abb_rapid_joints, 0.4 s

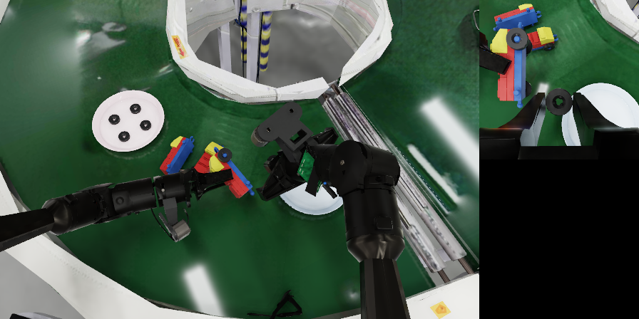R joints 13 109 -100 27 63 -51, 435 -99 187, 32 47 -82, 84 -54 2, 27. L joints -26 110 -53 47 -50 73, 403 -18 130, 52 -84 -15, -8 -22 97, 31. Camera 168 -115 748, 41 13 -90, 27 -96 -1
T_ROB_R: MoveAbsJ [13.0,108.6,-99.6,26.7,62.8,-51.2], vmax, fine, tool0;
T_ROB_R: g_MoveTo 26.8;
T_ROB_L: MoveAbsJ [-25.8,109.7,-53.0,46.7,-50.0,73.1], vmax, fine, tool0;
T_ROB_L: g_MoveTo 31.1;

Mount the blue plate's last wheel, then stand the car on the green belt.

T_ROB_R: MoveAbsJ [16.1,103.0,-88.2,35.0,57.6,-59.4], vmax, fine, tool0;
T_ROB_R: g_MoveTo 0.0;
T_ROB_L: g_MoveTo 0.0;
